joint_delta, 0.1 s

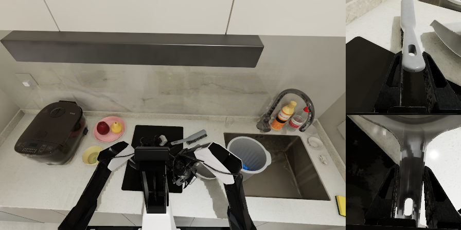R joints 53 111 -69 39 -33 101, 253 -135 93, 22 -24 -95, -75 -66 0, 26. L joints -35 139 -70 -67 -23 17, 439 -63 89, 48 -85 -19, -87 -49 0, 21. Camera -80 -65 989, 63 1 -77, 1 -100 0

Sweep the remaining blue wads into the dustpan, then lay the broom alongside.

R497518510478495500474 L500505498496497498479
